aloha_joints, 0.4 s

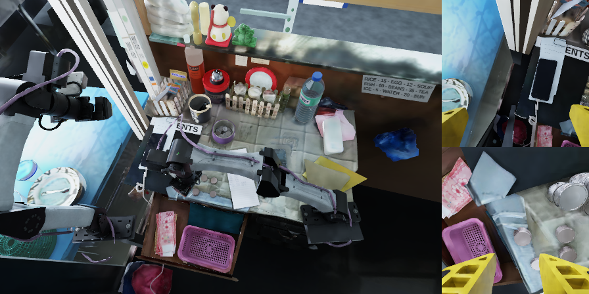R joints 77 151 152 -88 0 22, 119 93 82, 1 5 -100, 82 -58 -2, 39. L joints -15 77 99 -84 -8 -15, 272 351 328, 49 2 -87, 3 -100 0, 94. Camera -164 -21 870, 48 -1 -88, -6 -100 -2
[-0.261, 1.340, 1.728, -1.465, -0.144, -0.254, 1.00, 1.337, 2.638, 2.652, -1.535, -0.001, 0.377, 0.41]

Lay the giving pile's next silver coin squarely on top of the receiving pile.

[-0.261, 1.340, 1.728, -1.465, -0.144, -0.254, 1.00, 1.338, 2.689, 2.782, -1.681, 0.001, 0.378, 0.42]
